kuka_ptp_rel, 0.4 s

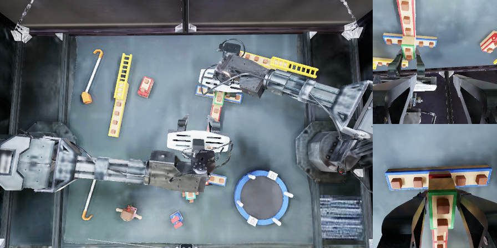R joints -31 16 11 1 63 72, 199 -113 56, -1 -2 -100, -21 -98 2, 31. L joints -5 29 -24 37 87 86, 90 -34 183, 61 -3 -79, 7 100 2, 49. Camera 0 -7 853, 11 1 -99, 0 -100 -1

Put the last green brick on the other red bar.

R: PTP_REL {A1 -0.48, A2 0.23, A3 -0.32, A4 -1.46, A5 -0.09, A6 -0.18}
R: GRIP(0.0)
L: GRIP(50.1)
